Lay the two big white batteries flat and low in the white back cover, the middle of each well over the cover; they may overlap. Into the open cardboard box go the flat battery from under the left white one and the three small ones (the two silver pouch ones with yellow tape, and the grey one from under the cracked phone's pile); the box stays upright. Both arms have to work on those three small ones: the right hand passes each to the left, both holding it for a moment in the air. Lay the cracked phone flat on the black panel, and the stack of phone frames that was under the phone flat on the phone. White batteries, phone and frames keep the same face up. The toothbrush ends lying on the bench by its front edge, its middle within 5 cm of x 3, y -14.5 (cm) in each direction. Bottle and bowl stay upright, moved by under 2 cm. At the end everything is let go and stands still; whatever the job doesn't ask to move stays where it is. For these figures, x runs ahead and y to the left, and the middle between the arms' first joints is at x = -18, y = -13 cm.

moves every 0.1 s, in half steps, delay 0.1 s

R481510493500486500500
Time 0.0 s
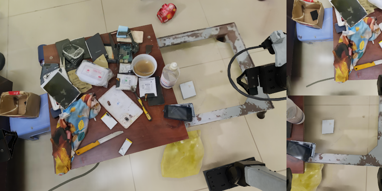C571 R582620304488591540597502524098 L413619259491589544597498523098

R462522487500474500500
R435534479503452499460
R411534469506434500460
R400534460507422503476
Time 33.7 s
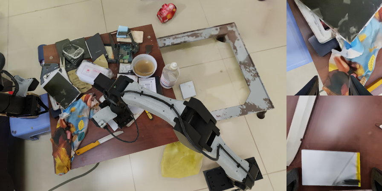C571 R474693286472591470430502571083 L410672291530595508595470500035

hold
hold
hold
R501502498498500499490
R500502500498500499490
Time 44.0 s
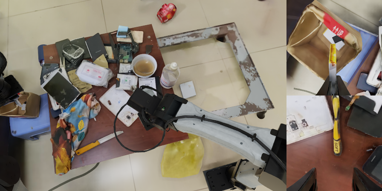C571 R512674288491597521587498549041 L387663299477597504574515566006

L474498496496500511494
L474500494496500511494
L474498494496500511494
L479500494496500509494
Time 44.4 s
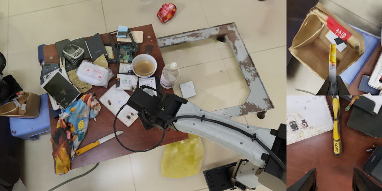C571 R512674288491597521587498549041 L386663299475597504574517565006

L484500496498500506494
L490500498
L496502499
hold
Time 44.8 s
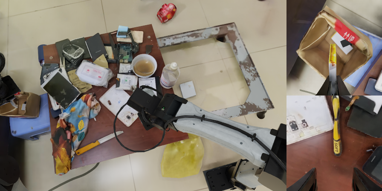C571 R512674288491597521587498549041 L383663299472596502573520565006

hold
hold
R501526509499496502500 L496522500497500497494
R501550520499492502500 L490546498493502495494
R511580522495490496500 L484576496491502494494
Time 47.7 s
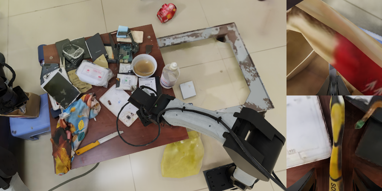C571 R510694295488597520584499554031 L377686298474597499574521564007

R500500500500500500485 L500498500500500500512
R500500500500500500494
R500498500500500500488 L504440510507500503500
R500498500500500500488 L507380520515500506500
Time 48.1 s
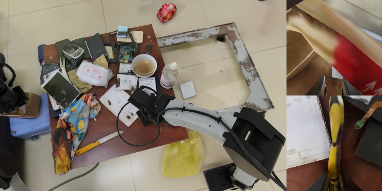C571 R510694295488597520584499554013 L377686298474597499574521564021

R489440506505500509488 L520350525520504508500
R479382515509500514490 L532334532528510511500
R480360503512482518490 L548380519526516506540
R472350495516464524490 L561432515523524503540
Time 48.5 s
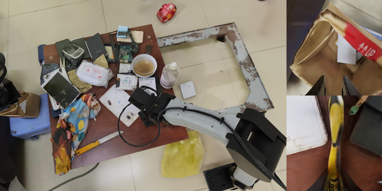C571 R512690293492598517584497555013 L379671297473596502575520563031

R488400465512436518490 L572480503516530498530
R501454442509416510490 L576504492509536493512
R517496419505402504490 L582502489511540494506
R522512407502394501490 L585492491515544495500
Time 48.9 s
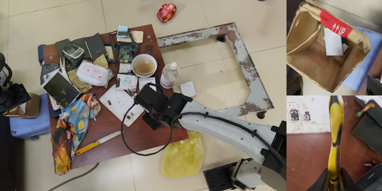C571 R514680288483597516566499575013 L387670297474596512582515555071

R517504408501390503490 L593474494521548495500
R514498411502390507490 L597466495526550495500
R500508429504408512490 L603464496530554495500
R489520446503428514490 L610464494530558495500
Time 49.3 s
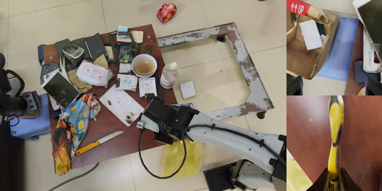C571 R521686273483599502521502598013 L398671294480594527592508538071

R481524471503454514490 L622466490532564495500
R481524484502472512490 L629468489535568494500
R482522491502484507490 L627470488533568494500
R487524490500490504490 L623470488530566495500
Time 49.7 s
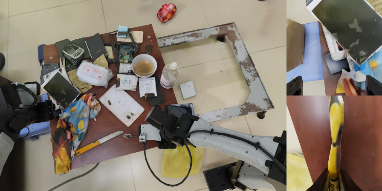C571 R520691269479598499498501600013 L414668292493588547599502511071

R486512492500494504490 L600474492526554495500
R488502493500496504490 L582478494521542495500
R488498493500496504490 L553480497514528497500
R490498494499496504490 L537482500508518497500
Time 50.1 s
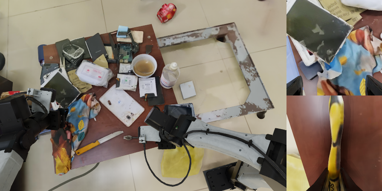C571 R520694269479598499496501600013 L426667291506582557599500488071

R490498494499496504490 L525482501507512498500
R487498495500496504490 L523482503507510498500
R489498496 L521482502506510500500
R491498494 L521482502506510500500
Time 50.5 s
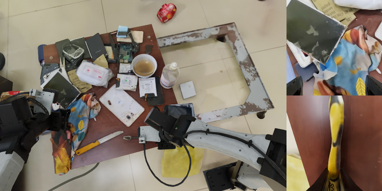C571 R519694268478598499495500600013 L428666291509581557599500485071

R497498497 L516486502504508500500
L510492502
L506498500
hold
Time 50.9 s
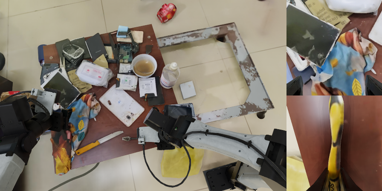C571 R519694268477597499495500600013 L430665291511580559598500481071

hold
hold
hold
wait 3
R500498504500502500524
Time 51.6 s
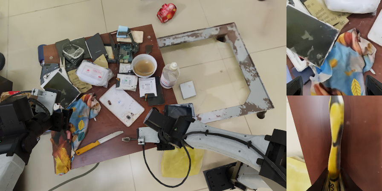C571 R518694267477597498494501600013 L430665291512580559598500481071

R500498504500502500524
R500498504500502500518
R500498504
R493444512505502509500
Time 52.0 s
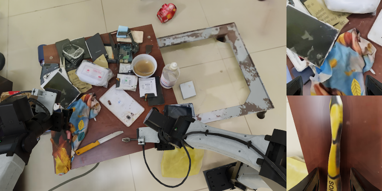C571 R518694267477597498494501600036 L430664291512580559598500481071

R484390519509504516500
R463370539514530525500
R441372563521556534500
R456422567516582526540
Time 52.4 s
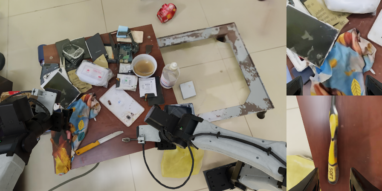C571 R516682269472596501499499600036 L430664291512580559598500481071

R469462567510596517540
R475474574511606515540
R475476578511610515521
R485482582513612516510
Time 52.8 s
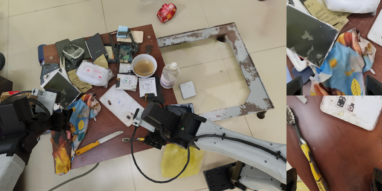C571 R512677277468593517536495593087 L430665291512580559598500481071

R491482587515612517500
R497474589519612518500
R499464594522612521500
R506464593524606520500
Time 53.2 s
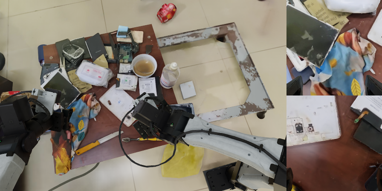C571 R510677289480590538582494557096 L430665291512580559598500481071

R508470594524600520500
R509488581520576514500
R509502570517552511500
R511500549512532507500
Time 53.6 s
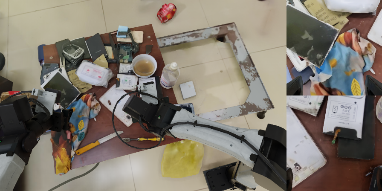C571 R510676299492587549598496522096 L430665291512580559598500481071

R506490535511520504500
R499482525511512504500
R497482523512510503500
R497482523510508502500
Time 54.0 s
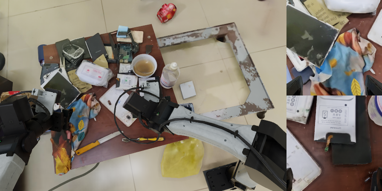C571 R511678302496586551599498511096 L430665291512580559598500481071

R498482521510508502500
R498486516508506501500
R502492512506504500500
R502496507
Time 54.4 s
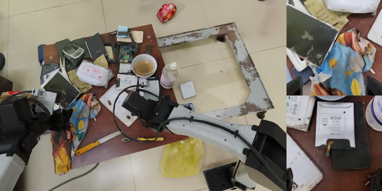C571 R511676304497584554600498508096 L430665291512580559598500481071

hold
hold
hold
hold
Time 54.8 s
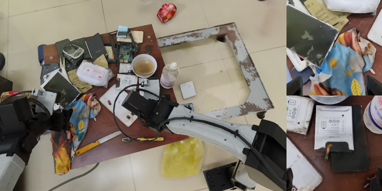C571 R511676305498583556600498507096 L430665291512580559598500481071

R499522514
R499542530497500501500
R504564538
R507574537493498495500
R506566524491494494500
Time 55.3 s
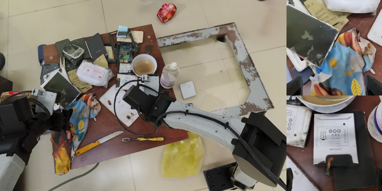C571 R510681312497582558600501503096 L430665291512580559598500481071

R503558514491492494500
R498540506493492495500
R497532503493492497500
R493526502494492498500
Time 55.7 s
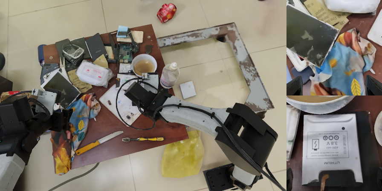C571 R511689316499582557600499503096 L430665291512580559598500481071

R491520505496492500500
R491512501496492500500
R493508497496492500500
R491504494496494500500
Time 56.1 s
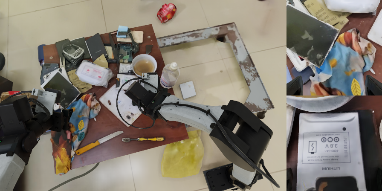C571 R511692318499583556600498503096 L430665291512580559598500481071

R491504494496494500500
R494504493496494500500
R495506491496494500500
R497506492496494499500
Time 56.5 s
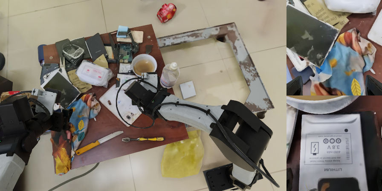C571 R511692318499583556600499504096 L430665291511580559598500481071

R498506493
R500504496
R501504496
R501504496
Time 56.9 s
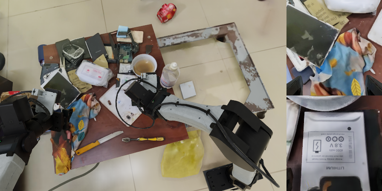C571 R510692317498583555600499506096 L430665291511580559598500481071

R501504496
R503504499
R503502499
R503502499
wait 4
R503502499500500500466
R503502499500500500466
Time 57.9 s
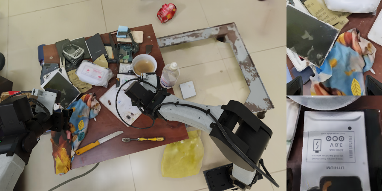C571 R510692317498583555600499506096 L430665291511580559598500481071

R503502499498500499484
R503502499498500499491
R501500498500500500486
R501500496500500500486
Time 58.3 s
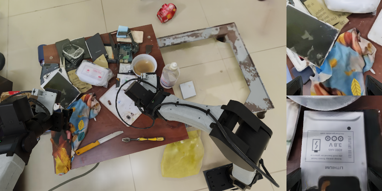C571 R510692317498583555600499506073 L430665291511580559598500481071

R497446486503500508486
R494392476509500514490
R483370457509482514490
R460362443514462519490
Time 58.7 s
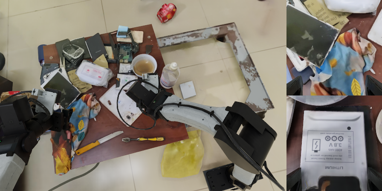C571 R512688315498584554600497507073 L430665291511580559598500481071

R446412425509436510490
R444470413504418500490
R441504410500406494490
R441510405501400492490
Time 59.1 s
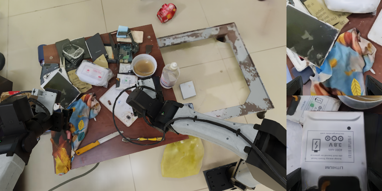C571 R506678306481582554595503530073 L430665291511580559598500481071

R441514427501416496490
R443524447502432501490
R458528470501456503490
R473542481500474500490
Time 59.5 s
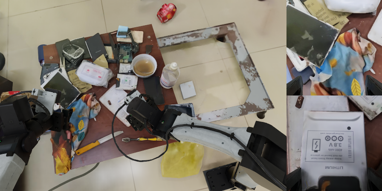C571 R498684295464584541575500566073 L430665291511580559598500481071

R486540486499486497490
R487526490500490500490
R488508493501494503490
R488500493500494504490
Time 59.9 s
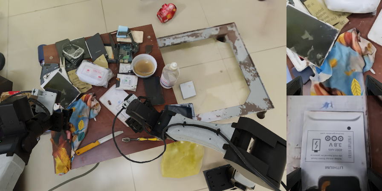C571 R496692294462585537569499573073 L430665291511580559598500481071

R490498492
R490498492
R490496492
R492496493
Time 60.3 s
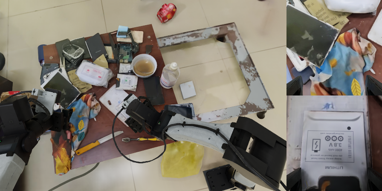C571 R496692294461584537568499573073 L430665291511580559598500481071

R492498493
R494498493
R495498496
hold
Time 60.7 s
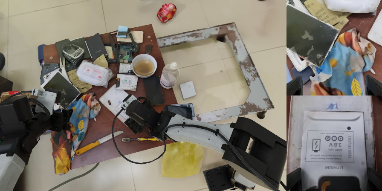C571 R495692293460584536567500574073 L430665291511580559598500481071

hold
hold
R500498500500500500518
R500498500500500500518
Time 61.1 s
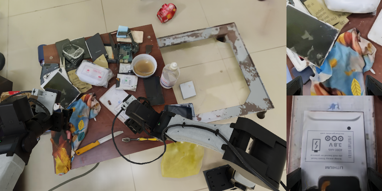C571 R495692293460584536567500574075 L430665291511580559598500481071

R500496500500500500512
hold
R496438500505500509500
R491380501509500514500
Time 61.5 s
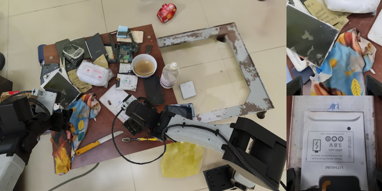C571 R495692293460584536567500574090 L430665291511580559598500481071

R516364502510494517500 L529502509499498502500
R536364508512486518500 L560506517
R576418509508478507495 L604510531499494504526
R615476503500472494495 L625518539496488505526
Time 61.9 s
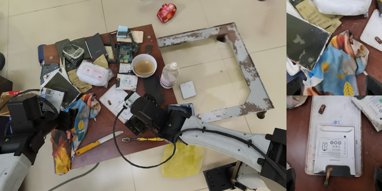C571 R496677292454580537564501577090 L435664292512580559598501478071

R634504499498464488500 L636528543493482508513
R634498493497456492500 L632538542492476510500
R632484492499450497500 L623536542492474510500
R629478489500446500500 L617536542494472510500
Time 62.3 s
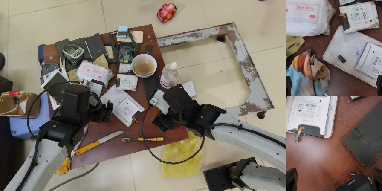C571 R522676293455585528554501584085 L466665300510581558597505475097

R621470488502442505500 L603538543496474509500
R611464490505440509500 L594544544496476509500
R599462494508440512500 L554552538497478507500
R587458502514440514500 L524558537498482506500
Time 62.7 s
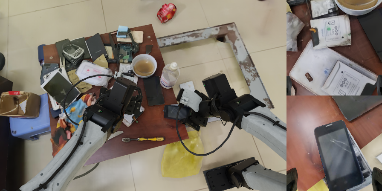C571 R544675292454588514539506592085 L485667305505582557598508480097

R545466518519450516500 L497550523496486505500
R511488522522460515500 L492536514499488504500
R494498510513474510500 L491526507499492504500
R493494508508486507500 L489522506499492504500
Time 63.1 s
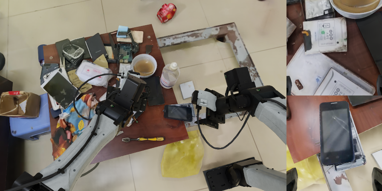C571 R555673291448585504516505599085 L489672309501583556598509485097

R496492505504494506500 L489524506497494503500
R496492505502498505500 L490524504497494503500
R498492506 L493522502
R498492506 L496516500
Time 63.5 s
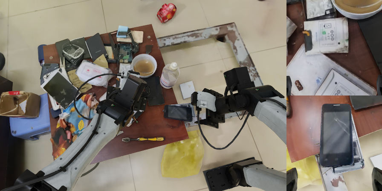C571 R555673291447585504511503599085 L489673309499583556599510486097

R498492506 L497508501
R498494506
R500494506
R500494506
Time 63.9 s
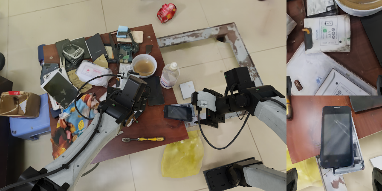C571 R555673291446584503511503599085 L489675309498583555599511487097

R500494504
R499496502
hold
hold
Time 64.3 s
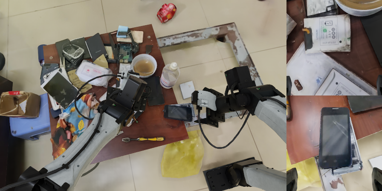C571 R555673292445584504511503599085 L489675309498583555599511487097

R517514511500494500500 L493520517
R535530520500488500500 L489538534
R550548526500480500460 L482560546
R552556525502474501460 L475570548
R534560518504472501466 L482558540
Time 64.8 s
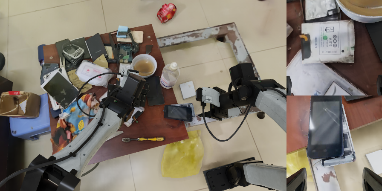C571 R561678297445584501509504599055 L488681315497582557599511490097

R516564508506474500484 L493542529
R500560500506478500493 L500526522498506499500
R491558494502486501500 L503518520
R490556483497492501500 L496514516
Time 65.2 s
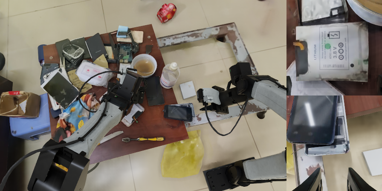C571 R564687301445583499499501600030 L486689320496583556599511490097

R491554473493496502500 L491514512
R493538469491496501500 L486508507
R493524469491496501500 L485506505499504497500
R494516472492496499500 L490506503497504490500
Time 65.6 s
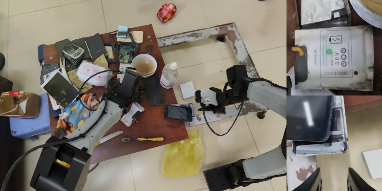C571 R564692302445583499498500600030 L485690322496582557599511490097

R493516474492496499500 L493510497495506485500
R493516474494496500500 L493516491492506482500
R493516474494496500500 L495518485490506481500
R496514477494498500500 L495520481491506486500
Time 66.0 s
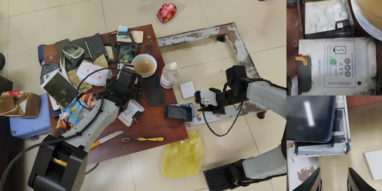C571 R564693301445583498497500600030 L485690325501581559599506490097

R496508488 L495516479491504490500
R498504495 L495512479491504494500
L495510481493502495500
L492510482493502497500
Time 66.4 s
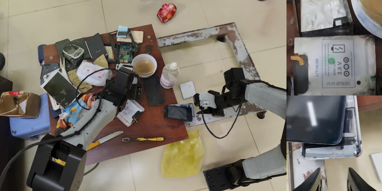C571 R563694298445583496496503600030 L485691325505582557599502489097

L492510482494502498500
L493504486
L497496492
L499490497
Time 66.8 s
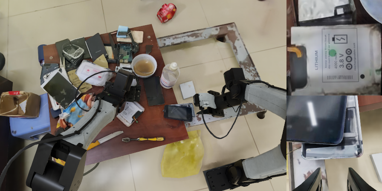C571 R563694298445583495496503600030 L484693323506583555599501488097

L499490497
L500490500
L499490502
L501490503
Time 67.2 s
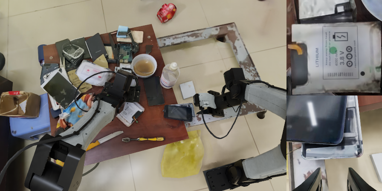C571 R563694298445583495496503600030 L484693322507584554599500488097

L501492503
L501492503
L501496503
hold
hold
